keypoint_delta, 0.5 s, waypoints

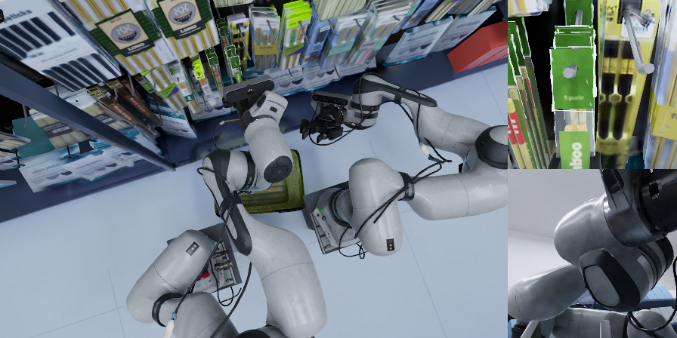R 177 795 208, -53 -64 -55, -85 42 33, 43. L -39 754 366, -27 49 83, 95 1 31, 21. Camera 1514, 1 99 14, 100 -1 0

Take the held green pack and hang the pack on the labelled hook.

R500500500496502502504499499 L495530512473453513514453526
